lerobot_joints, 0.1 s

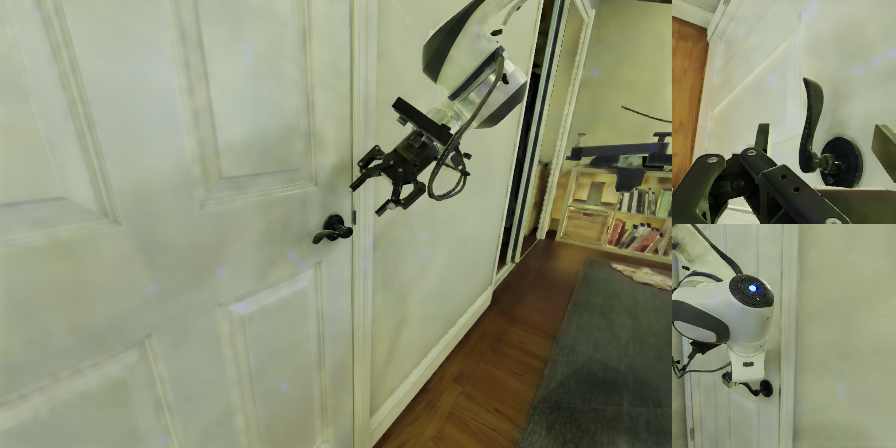R joints -6 28 4 -103 69 139 26, 740 70 213, 44 62 -65, 85 -5 53, 75. Camera 415 517 343, 64 -70 -31, -75 -67 -3
{"j1.pos": -6.2, "j2.pos": 27.6, "j3.pos": 3.5, "j4.pos": -103.0, "j5.pos": 68.6, "j6.pos": 138.8, "j7.pos": 26.3, "grip.pos": 85}

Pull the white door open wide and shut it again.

{"j1.pos": -4.8, "j2.pos": 33.9, "j3.pos": 5.1, "j4.pos": -97.5, "j5.pos": 69.3, "j6.pos": 141.9, "j7.pos": 26.7, "grip.pos": 63}
